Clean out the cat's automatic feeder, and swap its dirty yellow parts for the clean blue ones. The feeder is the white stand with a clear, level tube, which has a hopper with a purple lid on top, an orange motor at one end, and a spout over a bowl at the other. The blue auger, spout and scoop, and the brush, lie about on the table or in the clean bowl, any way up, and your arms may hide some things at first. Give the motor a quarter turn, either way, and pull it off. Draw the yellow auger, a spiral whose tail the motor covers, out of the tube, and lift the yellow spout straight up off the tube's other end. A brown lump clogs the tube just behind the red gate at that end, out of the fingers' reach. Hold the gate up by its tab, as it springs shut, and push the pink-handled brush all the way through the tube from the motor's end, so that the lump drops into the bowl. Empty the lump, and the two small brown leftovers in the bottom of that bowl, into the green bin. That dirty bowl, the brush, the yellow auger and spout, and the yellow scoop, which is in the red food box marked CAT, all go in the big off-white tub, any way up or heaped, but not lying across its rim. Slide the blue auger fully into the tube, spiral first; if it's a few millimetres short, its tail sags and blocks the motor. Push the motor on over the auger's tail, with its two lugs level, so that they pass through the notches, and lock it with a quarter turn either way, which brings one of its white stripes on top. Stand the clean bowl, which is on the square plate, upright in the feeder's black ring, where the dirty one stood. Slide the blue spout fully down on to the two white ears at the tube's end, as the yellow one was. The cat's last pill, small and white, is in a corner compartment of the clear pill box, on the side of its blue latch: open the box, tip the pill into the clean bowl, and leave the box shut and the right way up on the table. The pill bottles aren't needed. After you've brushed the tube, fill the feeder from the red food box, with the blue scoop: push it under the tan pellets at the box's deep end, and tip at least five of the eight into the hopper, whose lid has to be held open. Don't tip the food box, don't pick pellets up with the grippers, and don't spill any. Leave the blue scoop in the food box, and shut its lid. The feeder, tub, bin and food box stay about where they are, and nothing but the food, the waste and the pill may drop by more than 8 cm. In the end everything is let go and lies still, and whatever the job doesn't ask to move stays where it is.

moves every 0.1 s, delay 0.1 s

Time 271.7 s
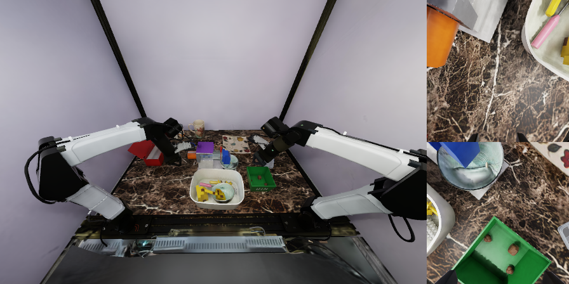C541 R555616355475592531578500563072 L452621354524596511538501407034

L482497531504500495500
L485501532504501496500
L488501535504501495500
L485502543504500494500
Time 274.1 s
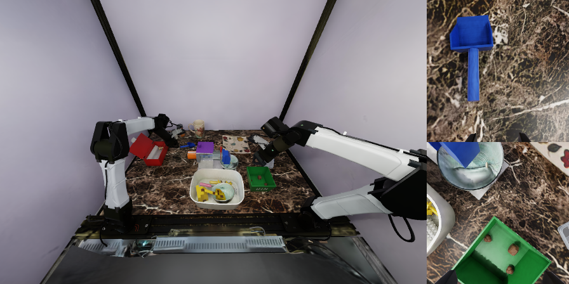C541 R555616355475592531578500563072 L434642408537590523553500415034

L500491521506497495500
L501493521505497495500
L501495520505497496500
L501495520505496496500
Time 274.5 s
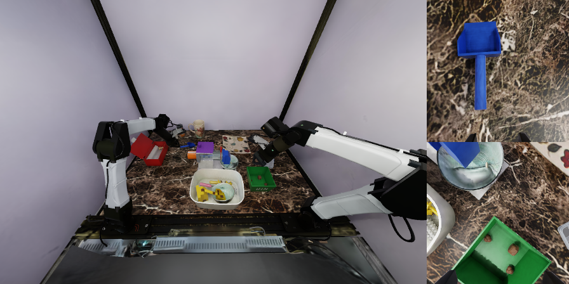C541 R555616355475592531578500563072 L435643410539589525555500416034

L500493519505496496500
L500491517505497496500
L499491514504498497500
L499491512504498497500
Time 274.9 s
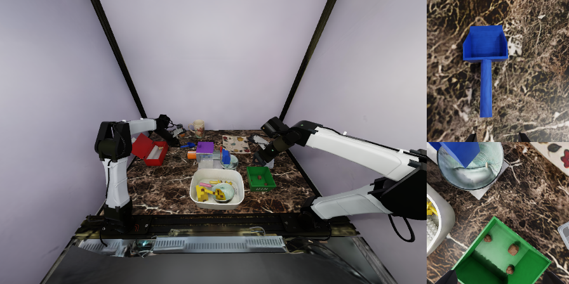C541 R555616355475592531578500563072 L436644412539588527556500417034

L499490511504499497500
L499490511504499497500
L499490510503499497500
L498490510503499497500
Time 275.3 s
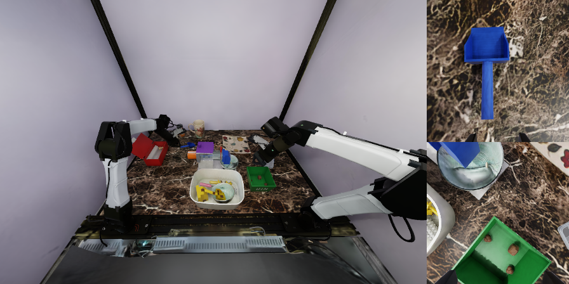C541 R555616355475592531578500563072 L436644412540588527556500417034

L498490510503499498500
L498490510503499498500
L498490510503499498500
L498490510503499498500
L498490510503499498500
L498490510503499498500
L498491509503499498500
L497494506
L498498503
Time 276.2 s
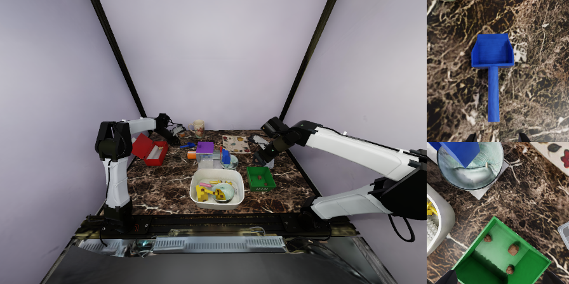C541 R555616355475592531578500563072 L435642415540587530557502418034

L500499502
hold
hold
hold
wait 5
